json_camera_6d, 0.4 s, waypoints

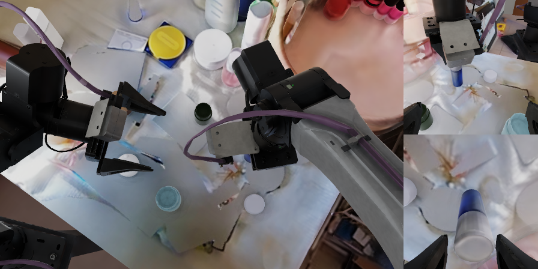R 106 21 631, -1 24 97, -17 -96 23, 42. L -80 8 557, 95 24 21, -19 95 -25, 87. Camera 704, 0 -26 -97
{"right": {"position": [0.106, 0.021, 0.631], "rotation": [-0.985, 0.167, -0.050, -0.174, -0.956, 0.235], "gripper": 0.042}, "left": {"position": [-0.080, 0.008, 0.557], "rotation": [0.262, -0.198, -0.945, -0.189, 0.949, -0.251], "gripper": 0.087}}

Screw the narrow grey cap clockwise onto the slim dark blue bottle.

{"right": {"position": [0.108, 0.027, 0.633], "rotation": [-0.987, 0.157, -0.040, -0.162, -0.952, 0.259], "gripper": 0.000}, "left": {"position": [-0.080, 0.008, 0.557], "rotation": [0.262, -0.197, -0.945, -0.189, 0.949, -0.251], "gripper": 0.088}}
